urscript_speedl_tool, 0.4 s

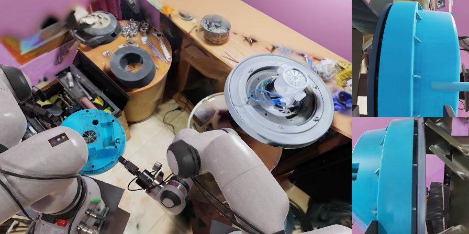R -176 985 278, -80 -17 58, -12 99 12, 50. L -462 925 429, 91 23 -34, 18 -97 -15, 83. Camera 1110, 7 89 46, 100 -8 0

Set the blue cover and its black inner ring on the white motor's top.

speedl(in_tool([0.000, 0.000, 0.000, 0.00, 0.00, 0.00]), a=5) # right
rq_move(222) # right
speedl(in_tool([0.006, -0.015, 0.028, -0.05, 0.08, -0.02]), a=5) # left
rq_move(18) # left
